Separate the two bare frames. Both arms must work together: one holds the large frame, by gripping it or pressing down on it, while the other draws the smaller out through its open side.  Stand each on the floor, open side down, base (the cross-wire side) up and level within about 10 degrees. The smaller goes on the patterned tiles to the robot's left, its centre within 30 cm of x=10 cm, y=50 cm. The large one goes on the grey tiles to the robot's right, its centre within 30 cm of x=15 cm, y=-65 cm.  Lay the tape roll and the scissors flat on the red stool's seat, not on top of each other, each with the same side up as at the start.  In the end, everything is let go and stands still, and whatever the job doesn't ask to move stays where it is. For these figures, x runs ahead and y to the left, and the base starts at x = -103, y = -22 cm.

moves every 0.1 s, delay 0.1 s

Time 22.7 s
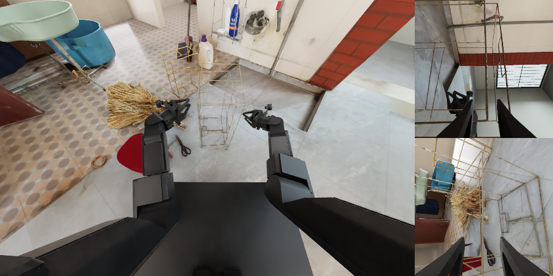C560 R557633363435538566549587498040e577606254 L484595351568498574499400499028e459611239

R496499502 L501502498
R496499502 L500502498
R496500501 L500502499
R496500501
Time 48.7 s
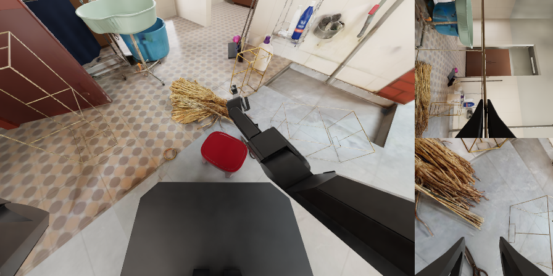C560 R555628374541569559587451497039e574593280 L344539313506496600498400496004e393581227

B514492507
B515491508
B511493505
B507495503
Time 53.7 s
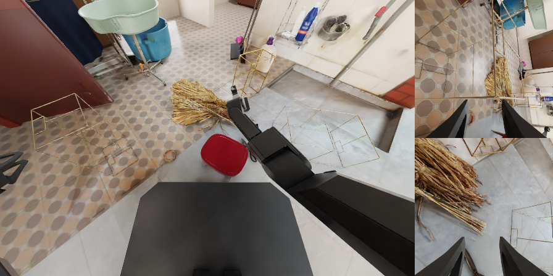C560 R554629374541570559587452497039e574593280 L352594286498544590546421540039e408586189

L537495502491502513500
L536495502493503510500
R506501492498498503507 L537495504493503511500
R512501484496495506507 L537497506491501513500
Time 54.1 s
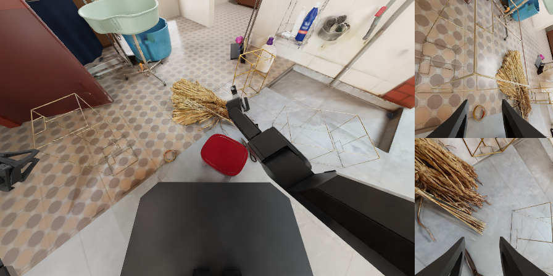C560 R554629374539571558588453499042e576593278 L362594287489554583557435550039e410586185

R515499484498496505500 L539497506493503510500
R516503479496495506500 L537499511493503510500
R512502476494493510500 L534502515492502511500
R517497478497494508500 L537500519494505510500e493502512
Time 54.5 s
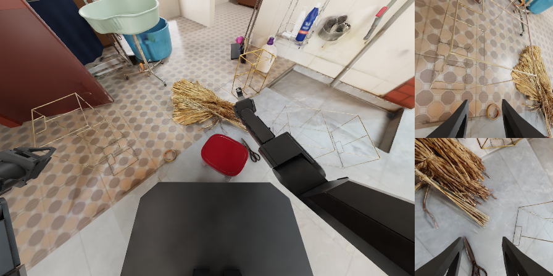C560 R559629367529578556591460508045e585594273 L373596289481562576564449557039e410585185

R518500480497495507500 L533499522494504510500e490503519
R513504479496494508500 L531499528494503510500
R514506478496494507500 L535500532494504510500
R511504486497497504500 L524498520497504506500
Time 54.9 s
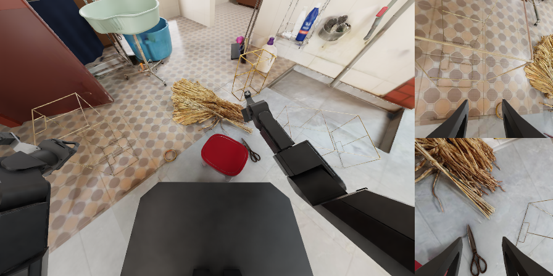C560 R565631358513584552594472521045e596595265 L384599298470568566571469564039e405586194

R510509488498498504500 L525499520497505505500
R506515486497496506500 L524503520494501508500
R513521480495496505500 L534503530493504509500
R511515486497498503500 L523500520497504505500
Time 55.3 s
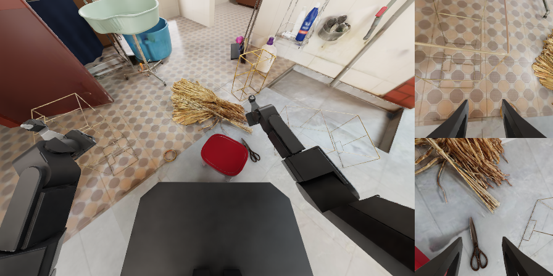C560 R568634354506586550594478526045e601595261 L392601305464570562574481565039e401586204

R510520489498499503500 L518505520495503506500
R507529488497497505500 L516511521492500509500
R511536483494497504500 L520512529492503509500
R517542482493499503500 L507515525492501509500
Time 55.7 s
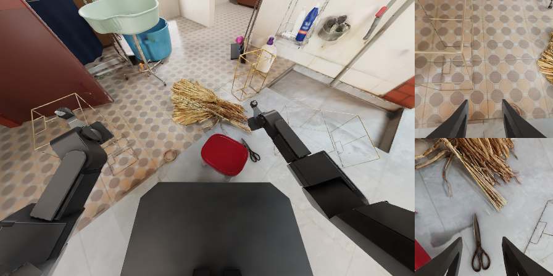C560 R570642350497587548593485533045e604595256 L401602315457570557577496563039e398586221

R516542484495499503500 L498521523490500510500
R514544483494499503500 L494521523490500510500
R514545481493499503500 L491523524491500510500
R515545482494499503500 L487525523491499510500
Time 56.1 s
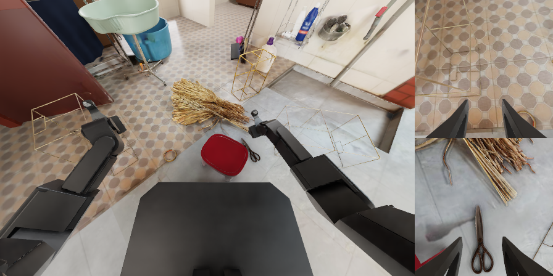C560 R573654347491589545592491537045e606595254 L399609325446569549577516562039e399586234

R514542483494499503500 L488526521491499509500
R511533484494500501500 L493518514494499505500
R509528486495500501500 L494515511495499504500
R506524489497499502500 L494512511496500505500
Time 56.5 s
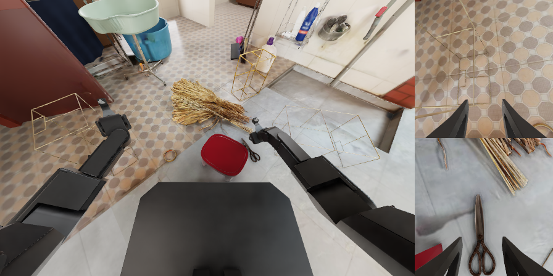C560 R576665344486590542591495540045e607595254 L395615331439568541574530560039e400586242

R507524489496500501500 L496512512496500504500
R507521490496500501500 L497511509496500503500
R505516492497500501500 L498509508497500503500
R504513495 L499507507498500503500
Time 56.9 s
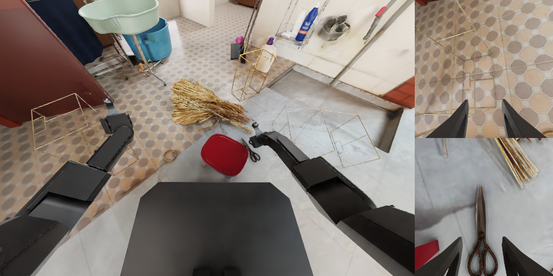C560 R578672341485591539591497541045e607595254 L393619335435566538572537559039e402586247

R502512495498500501500 L500508506
R501512495 L500507506499500502500
R502512495498500501500 L500507505498500502500
R501512495 L501506506
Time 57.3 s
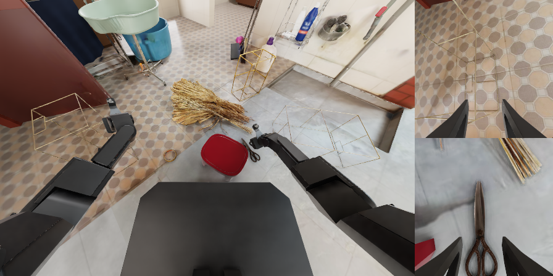C560 R579674340484591539591498542045e607595255 L392621337433565536571541558039e403586249

R500509496 L501504504
R498506496 L502503502
R497505497 L503502501
R497504498 L503501502
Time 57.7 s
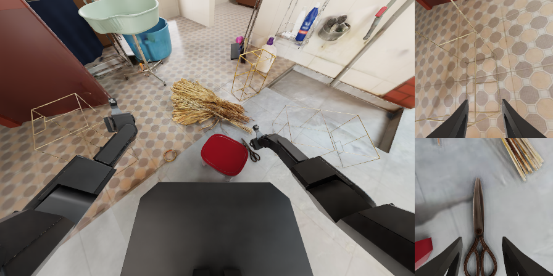C560 R580675339484591538591499542045e607595255 L391621338432564536570542558039e403586250

R497504497 L502501501
R497504497
R498504498
R499503498
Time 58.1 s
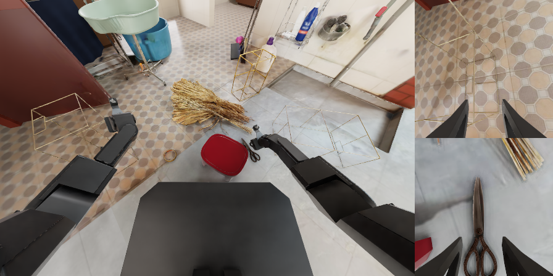C560 R580676339484591538591499542045e607595255 L392621338433564536571542557039e404587250

R499502499
hold
hold
R498509500500499501500 L490511501496499505500
R496517500 L479521503492499509500
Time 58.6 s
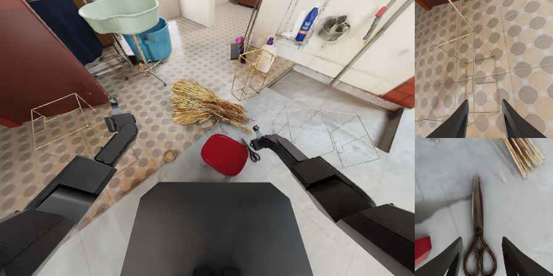C560 R580677339483591538591499542045e606595256 L391622338432564536570542557039e404587250

R497516499 L481520501492499508500
R492515498498499500500 L479521499492498508500
R493515500 L476523501491499511500
R495515501499499500500 L475525501491498510500
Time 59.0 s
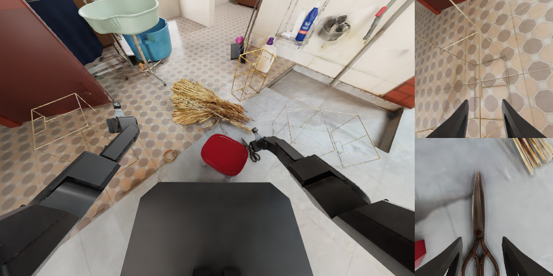C560 R580682339483591537590499543045e604595259 L384629340425559530564555553039e406586254

R495516500 L474525500491498509500
R495517499499499500500 L472525499491498509500
R494515498 L476520499492498508500
R495512498 L479518498493498506500
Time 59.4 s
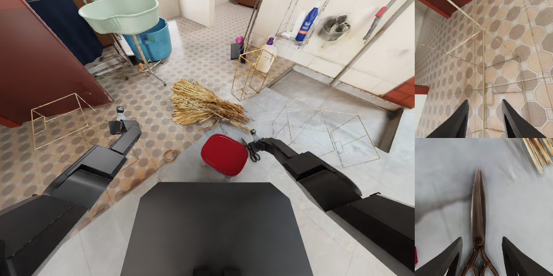C560 R579688339482591537590500544045e601594264 L373639341417552523556568547039e410586262

R496510499 L481515499495499505500
R496508500 L483513498496499504500
R495506500 L486511497497499503500
R495505499 L488509497498498501500
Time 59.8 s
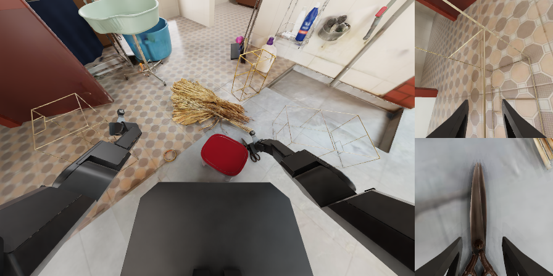C560 R580691339483591537590500543045e599594266 L368643343415547522552573544039e413585267

R495505499 L490508498
R495504500 L491505499
R494504501 L491505498
R494503501 L494504497
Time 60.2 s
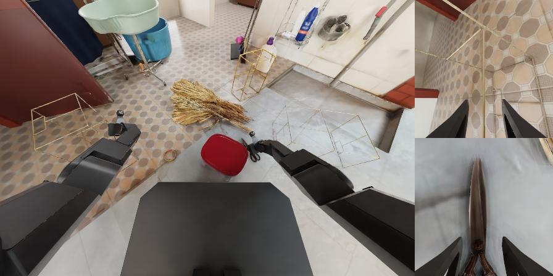C560 R580692339483591537590500543045e598593267 L365645343414547521551574543039e415584270

R494503501 L494504498
R495504501 L493504499
R494503500 L494503499
R494502500 L496502498499498499461
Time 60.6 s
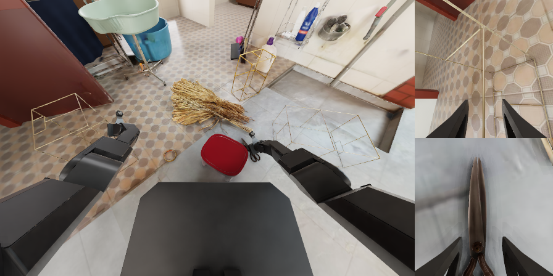C560 R580693339483591537590500543045e597593269 L363646343414547521551575543039e415584272

R494501500 L499502497499499499461
R494501500 L500501498500499500476
R494501500 L499501498
R494501500 L500502498
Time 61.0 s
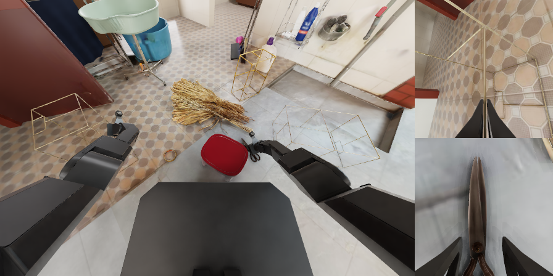C560 R580693339483591537590500543045e596593269 L362646343414547520551575543004e416583273

R495501500 L500502498
R497500500 L500502499
L500502499
L501502499
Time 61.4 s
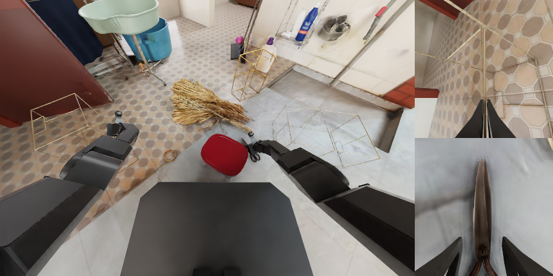C560 R578694339482591536590500544045e596593269 L362646343414547520551575543004e416583273

L501502499
L501502499
L501502499
hold
R500501500
R501502500
R500503500
R500503499
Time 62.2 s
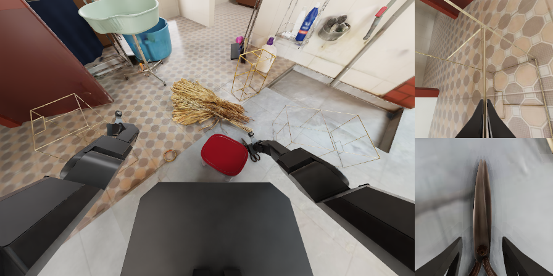C560 R578694339482591537590500544045e596593269 L362646343414547519550575543004e416583273

R500503500
R500503500
R500503500
R500503500
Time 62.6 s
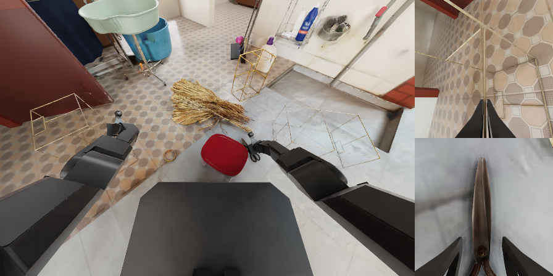C560 R578694339482591537590500544045e595593270 L362646343414547519550575543004e416583273

R500503500
R500503500
R500503499
R500503499
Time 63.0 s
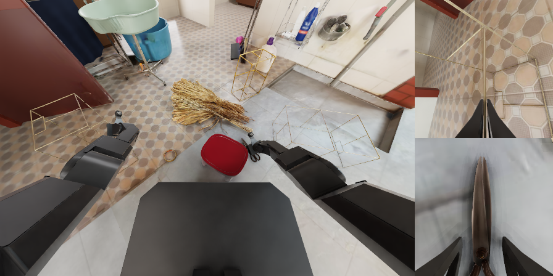C560 R578695339482591537590500544045e594592272 L362646343414547519550575543004e416583273

R500503500
R500504500
R500500500
R500500500500500500500
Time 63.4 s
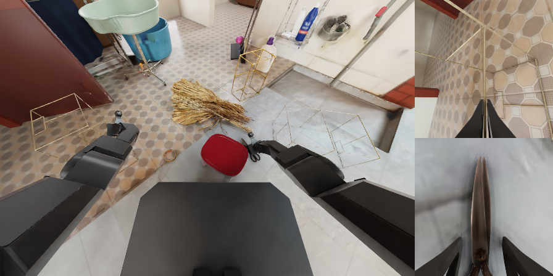C560 R579695340482592536590500545045e593591273 L362646343414547519550575543004e416583273

R500499502
R502500500
R502500499500500500460
R502500499500500500460
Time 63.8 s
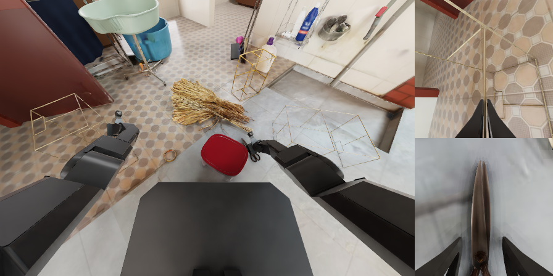C560 R578695340482591537589500545031e593591274 L362646343414547519550575543004e416583273

R502500500500501500470
R502500499500501500482
R502500499500500500482
R501501499501500500482
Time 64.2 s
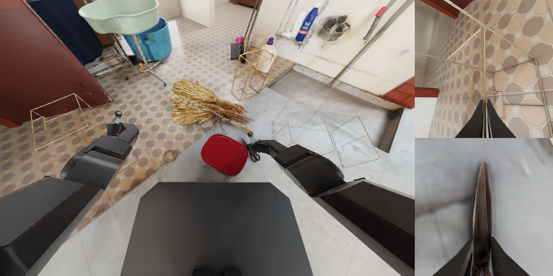C560 R578695340482591537589500545019e593591273 L362646343414547519550575543004e416583273

R501501500
hold
hold
R501489499 L500488502504500495497
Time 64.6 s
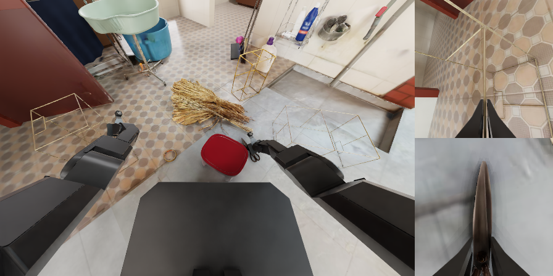C560 R578695340481591537589500545019e594592272 L362646343414547519550575543004e415583272

R501477499 L501476504508500490497
R503461505503499502490 L497462508513502489496
R507451514504500501490 L490452509515501489496
R504444520507499501490 L491451512517501488496
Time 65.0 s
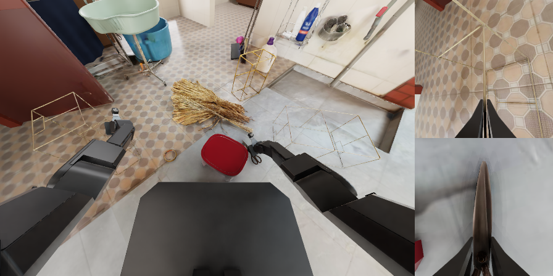C560 R579687335483593532590501544019e601595261 L365640344425561524563558552004e409584264

R499444518506499502490 L493454513517502489496
R501449512504499501490 L492464509514501490496
R505454509504499500490 L489470506513500491496
R505463509504500500490 L488475504510499495496
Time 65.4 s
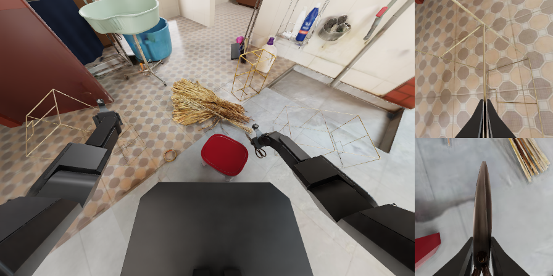C560 R579669339482592534589501545019e608594254 L367632348439571537574532560004e404583257

R504463508504500501490 L488477503510500496496
R503460506 L489479505512500492496
R505466506 L487480502509499495496
R501466507503500500490 L485482503510499495496
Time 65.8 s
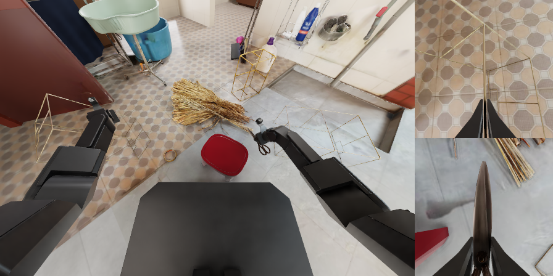C560 R579659339481592535589501545019e612593251 L368630350448573544576516563004e403584254

R494466502 L488484506513500491496
R485467499503499500490 L487489503513499490496
R481471497504498500490 L488493504514499489496
R473481492503498500490 L489501503513498489496
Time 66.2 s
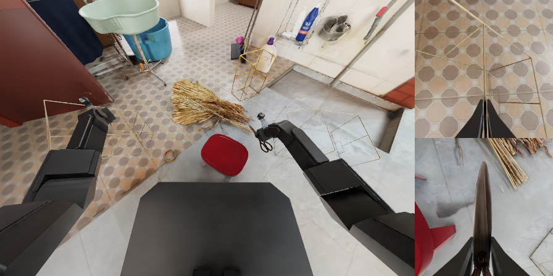C560 R575648338482592535589501545019e612593248 L367627354464571560577487562004e403585252

R466488490 L487507501511497489496
R472493494 L490508498506498493496
R464495493502497502490 L490509498505499495496
R465497491 L490508502509499492496
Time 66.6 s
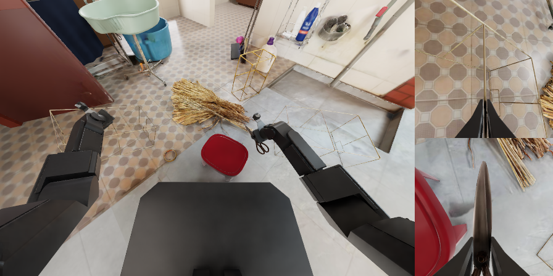C560 R568645334483592536590499544019e610596245 L367632356474568568573468560004e404587251

R466497491501497502490 L487507500507498493496
R462498490501497502490 L488514499506498493496
R464498490e478514495 L490512505510499491496
R465498490501498502490 L489508506508498492496
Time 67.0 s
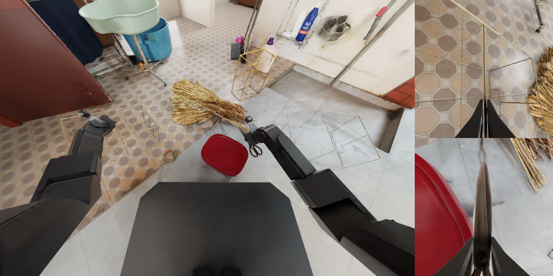C560 R558646330484592536589498545019e605599244 L367639355482564575569454556004e405587251

R462499489500497503490 L488511505507497493496
R469498492 L488512505508498493496
R469498492 L488514503506498492496
R476498494 L487507499502497495496
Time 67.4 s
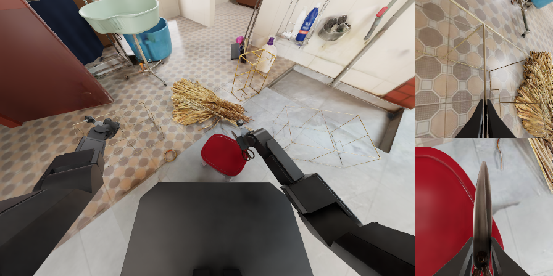C560 R546647325482592535589500546019e598603242 L370647359492554584561437547004e405584259

R482499496 L485506497500497498496
R486500498 L485499499502499501496
R485499499 L482500497498498500496e490482514
R484500499 L482496496e491495502
